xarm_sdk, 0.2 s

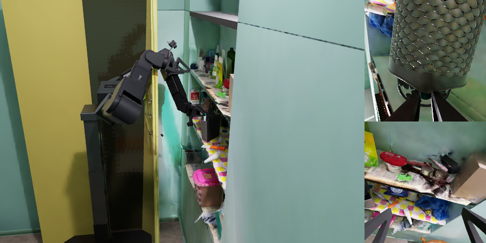R 345 -303 459, 93 0 -37, 10 -96 27, 99. L 509 36 134, 61 -79 -8, 77 61 -17, 14. Camera 128 -1757 758, 13 93 -34, 99 -14 0
right.set_servo_cartesian([345.5, -302.9, 458.6, 144.2, -62.8, 39.0])
right.set_gripper_position(845)
left.set_servo_cartesian([509.0, 35.9, 133.7, -116.5, 79.3, -168.4])
left.set_gripper_position(118)

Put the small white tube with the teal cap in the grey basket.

left.set_servo_cartesian([513.8, 28.2, 136.0, -146.5, 76.7, -197.8])
left.set_gripper_position(0)
